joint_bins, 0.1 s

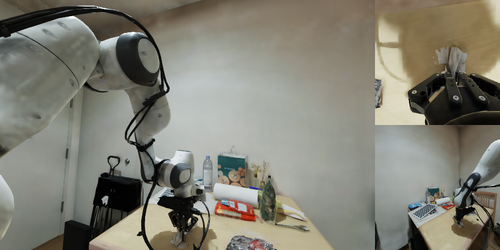R joints -1 31 -4 -121 6 153 -2, 577 -50 15, 3 1 -100, 11 99 1, 11. Camera -28 -294 422, 93 36 8, 36 -93 3

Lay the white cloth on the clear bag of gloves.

128 122 128 127 127 123 126 0
